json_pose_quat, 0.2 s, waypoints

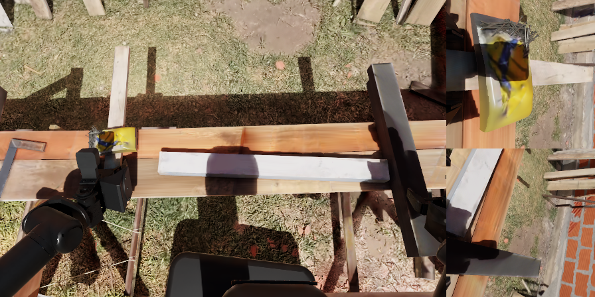R 358 -433 193, 75 30 -59, 37 -93 -1, 105. L 464 388 21, 74 1 -68, 1 -100 0, 70. Camera 159 60 1014, 33 -1 -94, -2 -100 0
{"right": {"position": [0.358, -0.433, 0.193], "rotation": [0.088, -0.876, -0.165, -0.444], "gripper": 0.105}, "left": {"position": [0.464, 0.388, 0.021], "rotation": [0.002, -0.916, -0.003, -0.402], "gripper": 0.070}}

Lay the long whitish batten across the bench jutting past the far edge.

{"left": {"position": [0.465, 0.388, 0.025], "rotation": [0.002, -0.914, -0.003, -0.406]}}
